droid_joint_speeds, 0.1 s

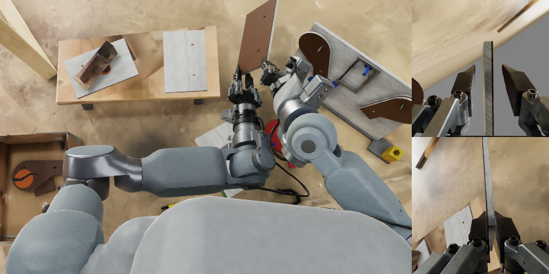R joints -56 55 -10 120 83 -9 51, 486 -68 324, 76 27 -59, -10 -85 -52, 8. L joints 37 -75 55 -88 139 -23 81, 486 -20 246, 94 10 -34, 10 85 52, 29. Camera 103 41 1190, 20 2 -98, 11 -99 0

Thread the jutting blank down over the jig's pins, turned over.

[0.00, 0.00, 0.00, 0.00, 0.00, 0.00, 0.00, 1.00, 0.11, 0.03, 0.04, -0.22, 0.03, -0.09, 0.23, 0.71]
